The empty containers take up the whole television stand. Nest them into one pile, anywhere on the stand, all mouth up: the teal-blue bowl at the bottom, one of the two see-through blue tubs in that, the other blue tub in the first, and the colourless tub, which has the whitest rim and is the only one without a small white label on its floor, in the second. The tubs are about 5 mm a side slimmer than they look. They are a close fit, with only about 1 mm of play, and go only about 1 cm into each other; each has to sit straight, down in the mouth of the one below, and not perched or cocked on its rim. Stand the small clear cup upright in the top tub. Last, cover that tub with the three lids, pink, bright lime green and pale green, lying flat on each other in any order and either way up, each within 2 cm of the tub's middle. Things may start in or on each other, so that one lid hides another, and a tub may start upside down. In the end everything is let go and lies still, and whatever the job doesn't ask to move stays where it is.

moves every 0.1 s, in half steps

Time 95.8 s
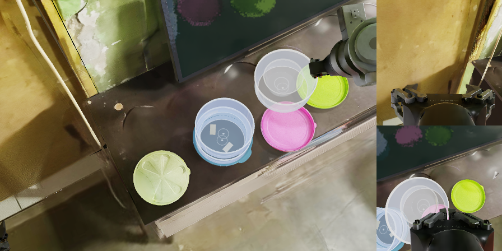C569 R572722369495593536599500514005e646629288 L394721285485558580598499519102e427670137

R442482472500484497496
R435490471501484499496
R442496472500486500496
R444500469499486499496e483506528
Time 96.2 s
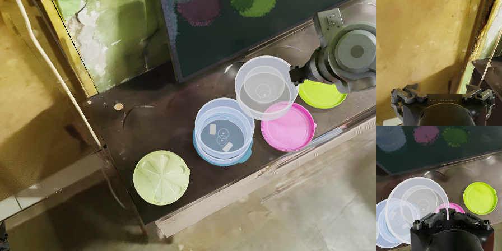C569 R560719364492593536597499525005e643627293 L394721285485558580598499519102e427670137

R440502468498486496496e478508537
R442502466499486499496
R443502468499486499496
R446502470500488497496
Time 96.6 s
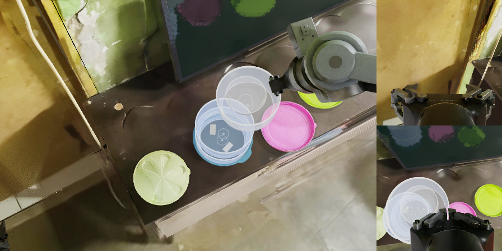C569 R549718359490593535594497534005e639628300 L394721285485558580598499519102e427670137

R449500473500488497496
R469502480499492499496
R478508486499494499496
R478514486499494499496
